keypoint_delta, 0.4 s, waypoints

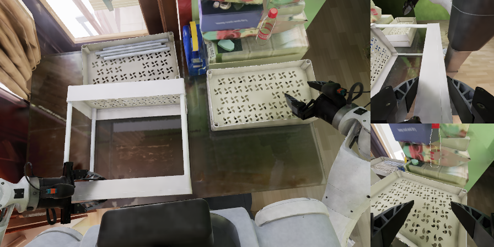R 319 736 297, -41 59 70, 87 1 50, 80. L -257 709 9, 73 68 4, 6 0 -100, 49. Camera 892, -4 96 26, 100 4 0

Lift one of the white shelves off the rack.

L499500518497499542502499457
